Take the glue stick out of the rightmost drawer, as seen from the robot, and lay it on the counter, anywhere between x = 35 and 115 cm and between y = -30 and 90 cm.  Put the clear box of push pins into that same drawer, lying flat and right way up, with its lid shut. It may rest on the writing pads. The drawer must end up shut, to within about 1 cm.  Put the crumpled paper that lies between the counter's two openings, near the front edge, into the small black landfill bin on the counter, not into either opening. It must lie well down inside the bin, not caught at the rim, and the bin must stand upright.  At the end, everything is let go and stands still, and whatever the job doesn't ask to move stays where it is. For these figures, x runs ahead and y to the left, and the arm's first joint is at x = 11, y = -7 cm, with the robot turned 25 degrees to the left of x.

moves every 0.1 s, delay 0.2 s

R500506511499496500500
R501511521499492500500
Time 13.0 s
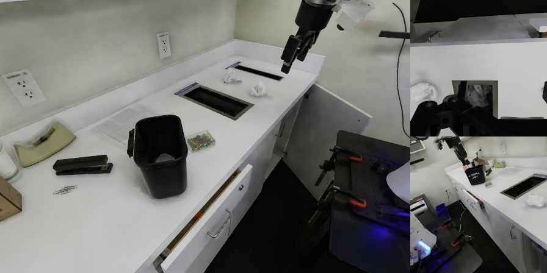C541 R563561394496598519431511428088e670470330

R501517533498488500500
R502522541498486499500
R502524544498485499500
R502524545498484498500
R501523545498484498500
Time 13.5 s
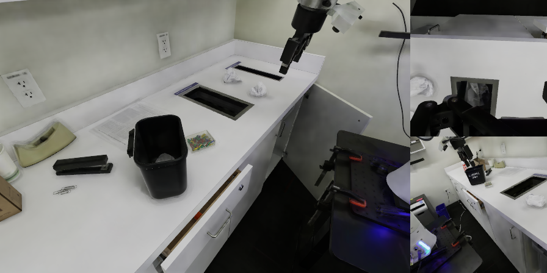C541 R564567405494599516442509419088e666469335

R499521545498484498500
R498519546498484499500
R497519546498484499500
R496520545497484499500
R496520545497484499500
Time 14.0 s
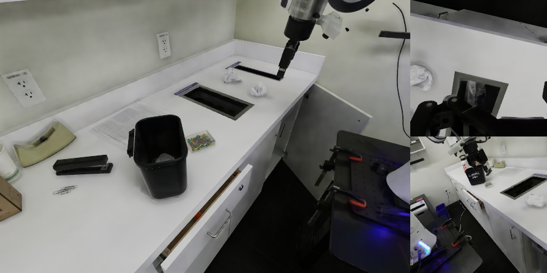C541 R565575419494599513457509410088e659469342

R495521545497484499500
R495521546497484499500
R495521546497484499500
R495521547498484499500
R496521548498484499500
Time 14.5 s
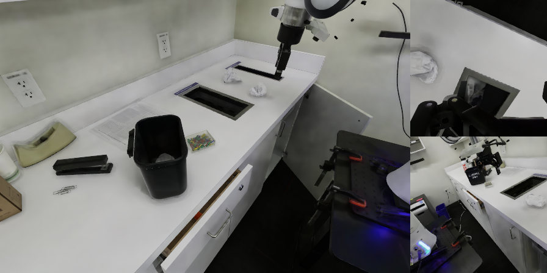C541 R566583433494599508476506403088e649471352

R496521548498484499500
R496521548498484499500
R496521548498484499500
R496522547498484499500
R496522546498484498500
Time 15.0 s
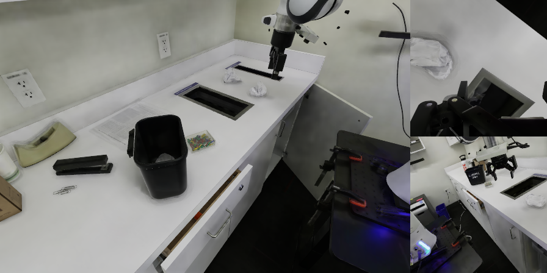C541 R567591449495600505495505400088e639475362

R496523545497484498500
R496524544497484498500
R496525543497484498500
R496525541497485498500
R495519529497489499500
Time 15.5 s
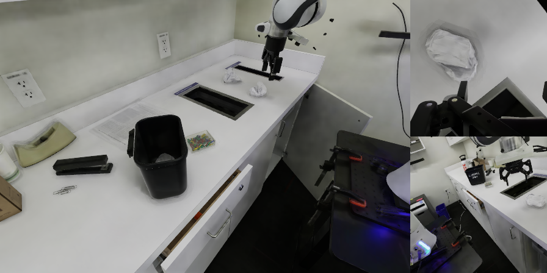C541 R568600464497600504515504401088e630482373

R495517525497490499500
R495515521497490500500
R495513520497491500500
R496511518497492500500
R496509515497494500500
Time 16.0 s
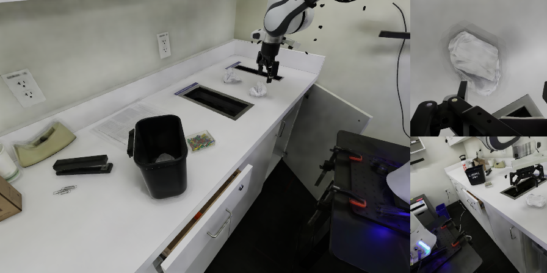C541 R568608475500600503528503404088e625489382

R496508512497494500500
R496506510497495500500
R497505509497495500500
R497505509498496501500
R498505509498496501500
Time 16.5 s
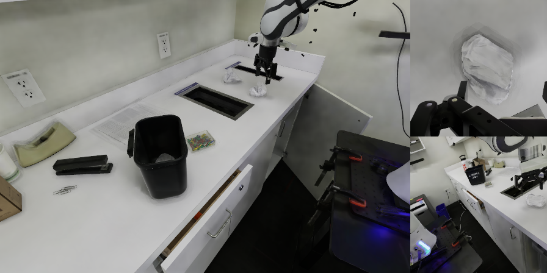C541 R567611478501600502534501406088e623493385

R498504508498496501500
R498502506498497501500
R497501504
R497499502
R498498501
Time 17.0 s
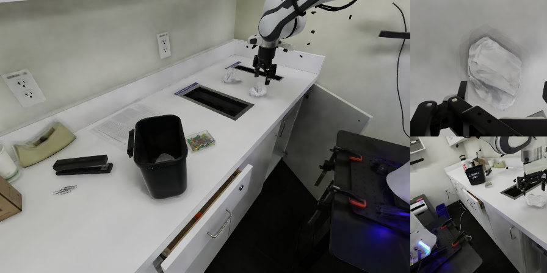C541 R568613481501600502537501407088e622495387

R498498500
R499498500
R499499501
R499499501
hold
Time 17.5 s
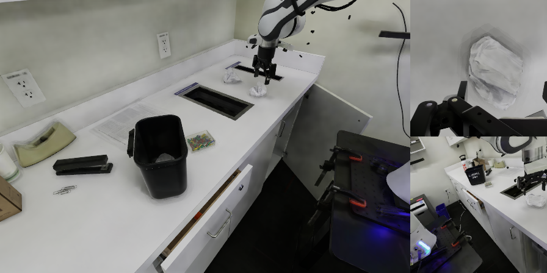C541 R567612481500600501537500407088e622495388

hold
hold
hold
hold
hold
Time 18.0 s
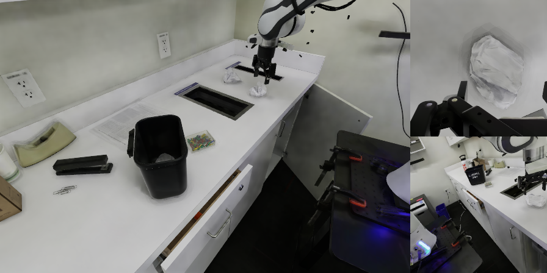C541 R567613481500600500538500407088e622496389

hold
R500508500
R500515500
R500522501
R500527502
R499528504
R498528505
R498526505
R497525506
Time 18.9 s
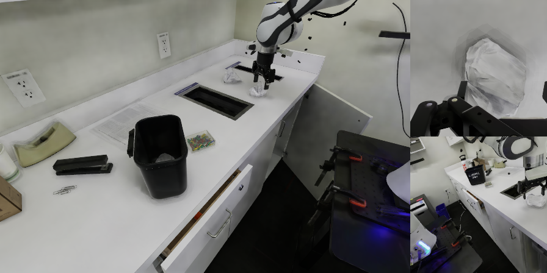C541 R568621480501600498537498407088e621499391

R497517506
R497509506
R497503505
R497500505
R497499504502499501460
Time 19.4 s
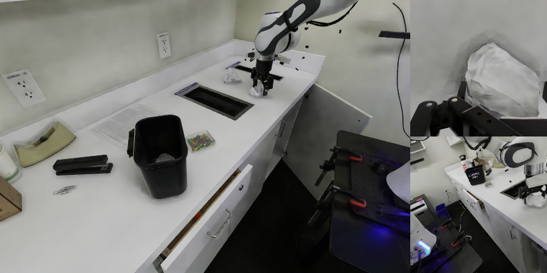C541 R568628480501600498537498407088e619502393

R498500504502499501460
R499501503501499501460
R500501502501500500460
R501502500501500500460
R500501500500500500460
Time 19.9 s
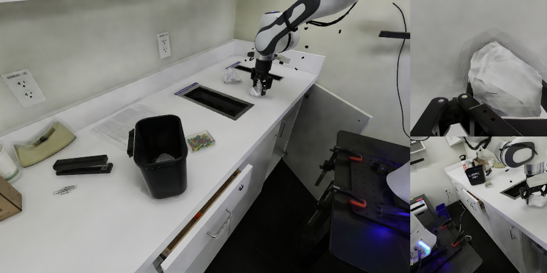C541 R567627481500600499538499407073e619502393

R501501499500500500460
R501501499
R501501499
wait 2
R501491499
R501481499
R501466499
R501452498
R502449497
R504452496
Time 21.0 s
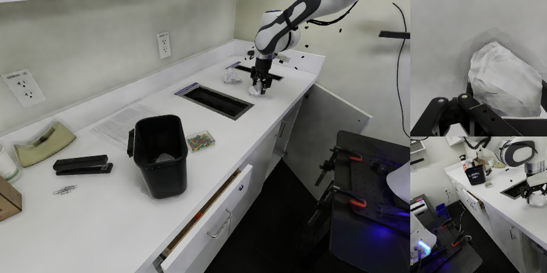C541 R566622482499600501538501407073e621500392

R506466495
R507479495
R507489495499500497490
R507493495499500497490
R507494495499500497490
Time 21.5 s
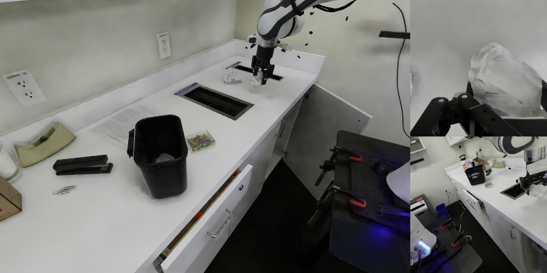C541 R565613482498600501538501407073e623496389

R505493496
R504493497
R502494499
R501497499
hold
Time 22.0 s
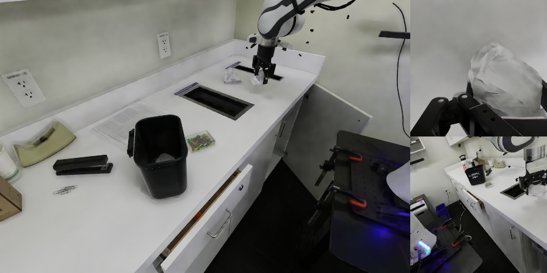C541 R567611482500600500539500408073e623496389

hold
R501502499
hold
hold
hold
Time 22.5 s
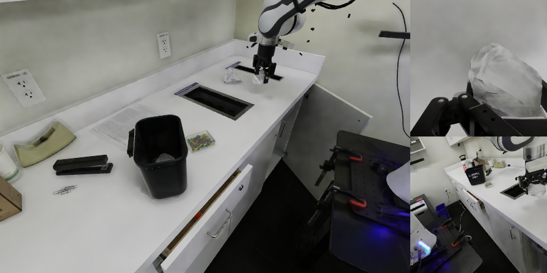C541 R567611481500600499538499407073e623495388

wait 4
R496497489
R493493477501498500490
R489490465
R487487457501497500490
R488486453500497500490
R489485451500497501490
R490486452500497501490
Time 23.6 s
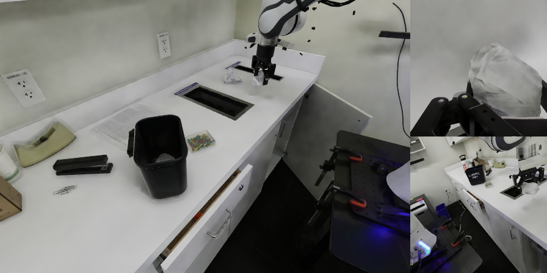C541 R563608470501600499540499408073e624490383

R491486453501497501490
R489486454501497501490
R488486454501497501490
R485485455501497501490
R484485456501497501490
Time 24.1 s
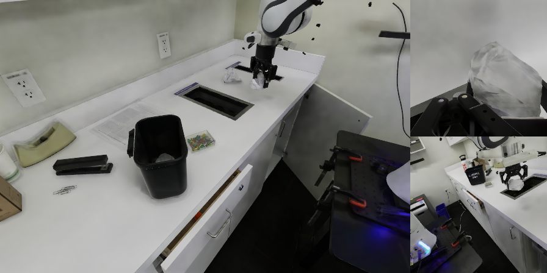C541 R559604453501600499544498410072e627483373

R481485458501497501490
R479485459501497501490
R477485461501497501490
R476485462501497501490
R474485464
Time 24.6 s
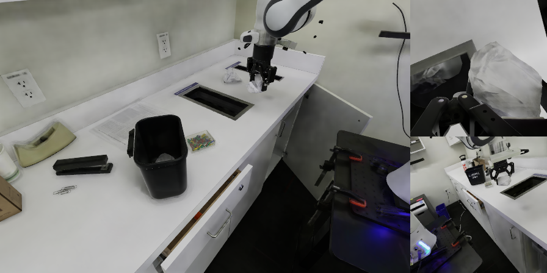C541 R551598437501600500548499412072e630479366

R473485465500497500490
R472485466
R471485466499497500490
R470484468
R468483469499497499490
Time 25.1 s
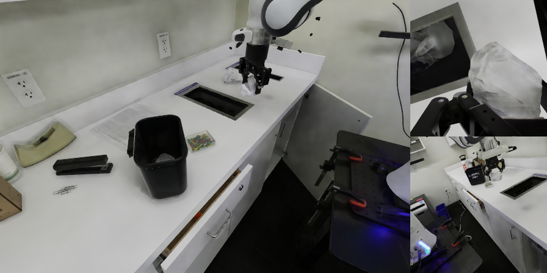C541 R541594423500600500551501414072e630477361

R467482470499497499490
R466482470500497499490
R465483470500497499490
R465483470500497499490
R464484470499497499490
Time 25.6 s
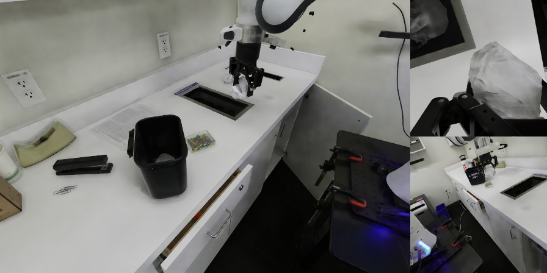C541 R529588408499600501555501416072e629477357

R463485470499498499490
R462488471499498498490
R460490471499497498490
R459493471499497498490
R458494471499497498490
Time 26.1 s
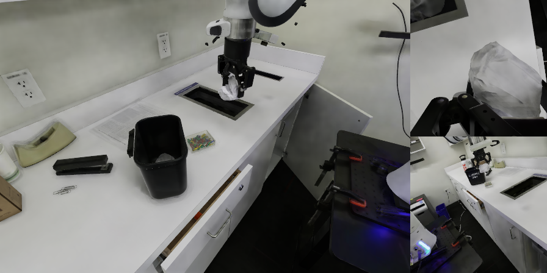C541 R519582395499600501558501419072e626478355

R458495471499497498490
R457496471499498499490
R457496470499498499490
R457497470498497499490
R456498469498497498490
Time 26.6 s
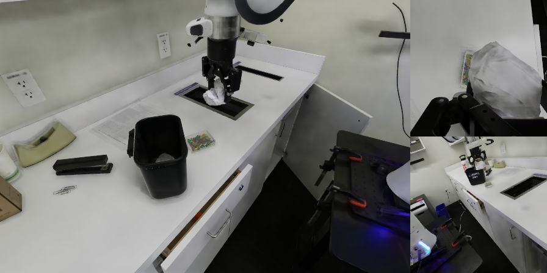C541 R508579383499600501561502421072e620480354

R456499470498497498490
R455501470499498498490
R455502470499498499490
R455504469499498499490
R455504469499497498490
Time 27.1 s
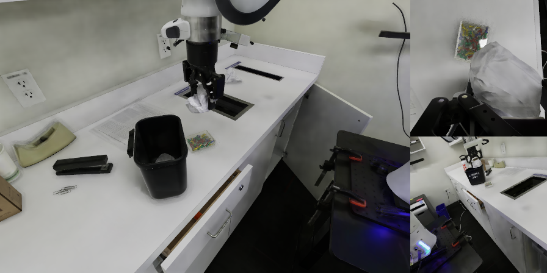C541 R494578369499600501564502423072e611486352

R455505469498497498490
R456506470498498498490
R465506480
R468506483498499499490
R470505486
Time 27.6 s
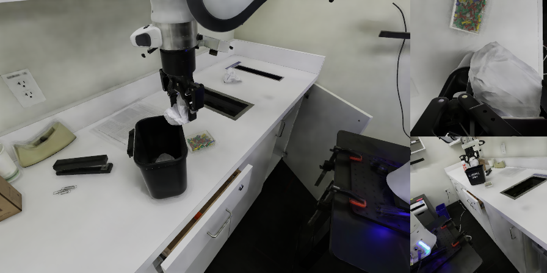C541 R483578358500600501567501426072e603492351

R472504486499499499490
R475504487
R478505488
R481505490
R483505493498500499490
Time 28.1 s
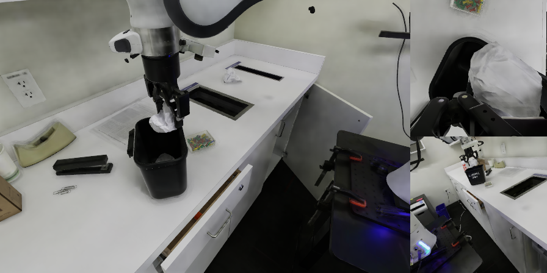C541 R476578352499600502568502427072e597499349

R485505494
R486505495
R486505494498499499490
R487505494
R489505496
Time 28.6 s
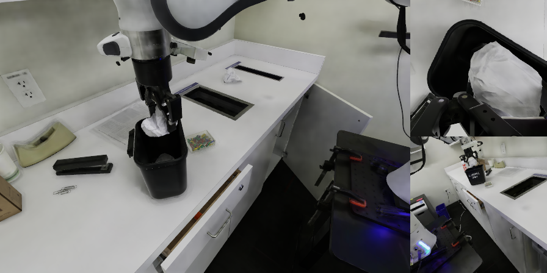C541 R473578349499600501568501427072e594503348

R491505499
R493505500
R494505501
R495505501
R496505501
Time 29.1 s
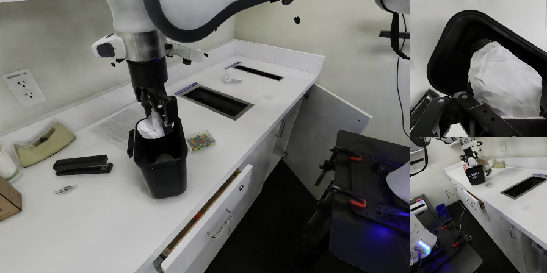C541 R471579348499600501569501427072e592505348

R495504501
R495501501
R496498501
R498497501
R500497501
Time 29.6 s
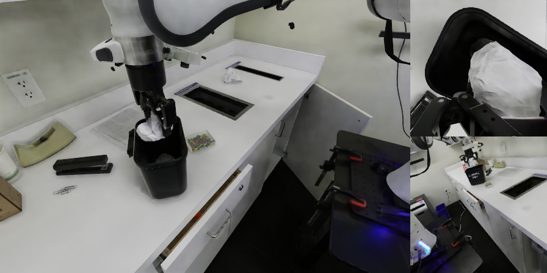C541 R470581348500600500569500427072e590508348

R501498501
hold
hold
hold
hold
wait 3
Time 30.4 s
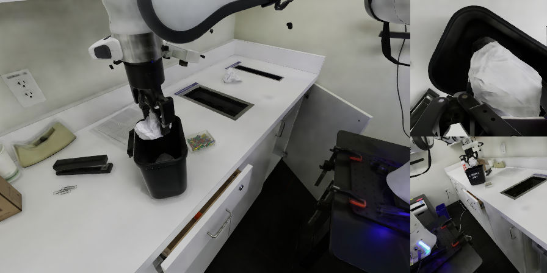C541 R470580348500600500569500427072e590508348

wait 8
R500510500
R499522499501501500490
R498535499
R496543500
R495546500
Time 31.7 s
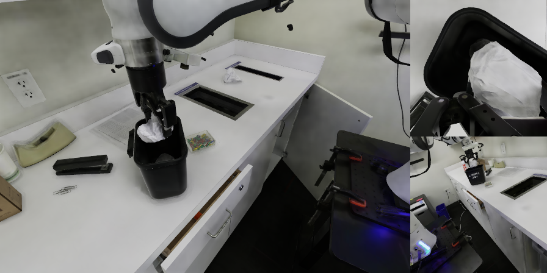C541 R471585348502600500570499428072e590508348

R494545501
R493533501500503502490
R493528501500503502490
R492523501500503502490
R492522501500503502490
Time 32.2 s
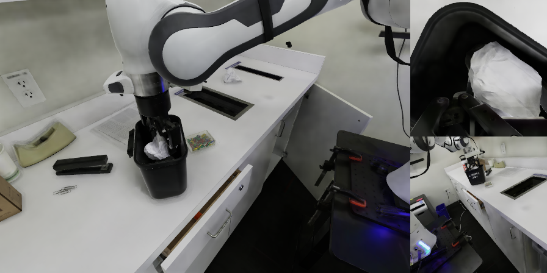C541 R472598348502600500570498429072e589510349

R491519501501503502490
R491518501501503502490
R491516501501503502490
R491516500500503502490
R491515501500503502490
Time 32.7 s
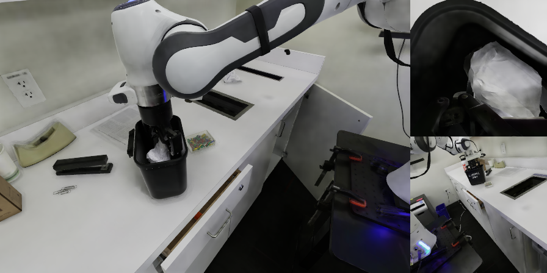C541 R472603348503600500570498429072e588511349

R491516501501503502490
R491515501501503502490
R491512501501503503490
R491509500500503503490
R491507500500503502516
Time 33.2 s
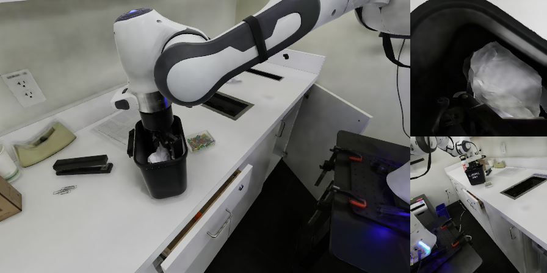C541 R472607348502600500570498429072e588512349

R492506501501503502516
R492505501501503502516
R492505501501503502510
R493505500
R494504500
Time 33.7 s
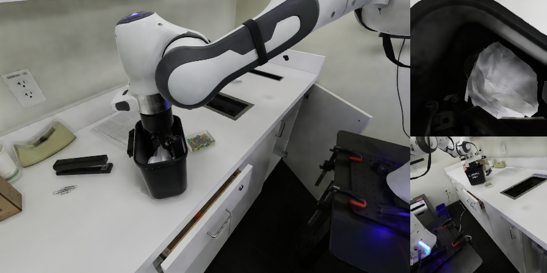C541 R471607348501600500569499428088e588513349

R495503499
R496500499
R496499499
R497498500
hold
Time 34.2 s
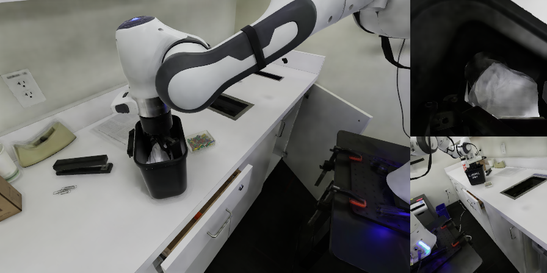C541 R470609348500600500568500427088e587514349

hold
hold
R502500500
R502500500
R502500500
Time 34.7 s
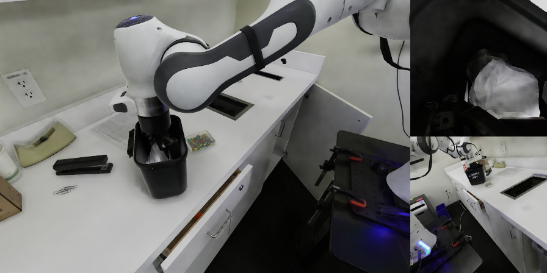C541 R470608348500600501568500427088e587514349

R502499500
R502499500
R502499500
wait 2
R501486500
R501472500
R501450499
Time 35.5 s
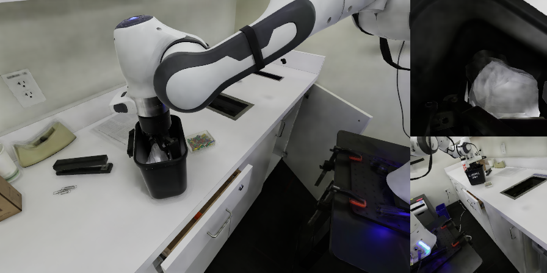C541 R470608348500600501568500427088e587514349

R502432498
R506423494501499501500
R510422491502499502500
R521440485504499502500
R530458480506499503500
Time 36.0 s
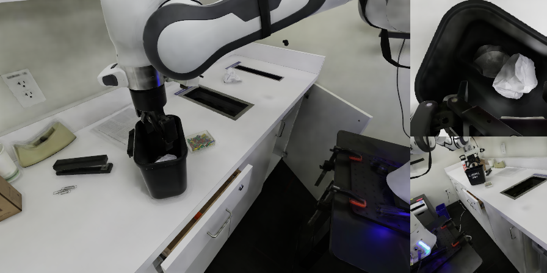C541 R469587348499600502568502427088e590508348

R540481476507500502500
R547498474508500502500
R550507474507500503500
R552511475507500504500
R553513476507501504500
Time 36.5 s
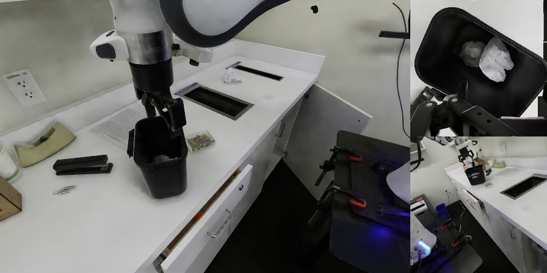C541 R478576340497599510569509428088e599496343

R553513477507501504500
R552515477507500505500
R550518477507500505500
R547522479507500506460
R545525479507500506460
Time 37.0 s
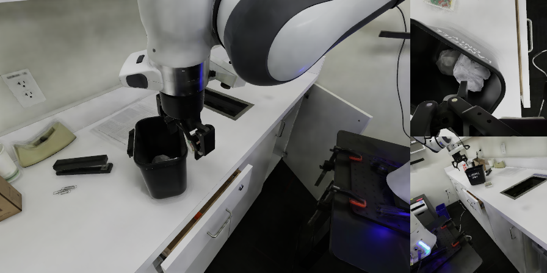C541 R493583329494598520568519429086e610486339

R541529481506499506460
R538532482506499505460
R534535484506499505460
R530537485505499505470
R525539486505499505480
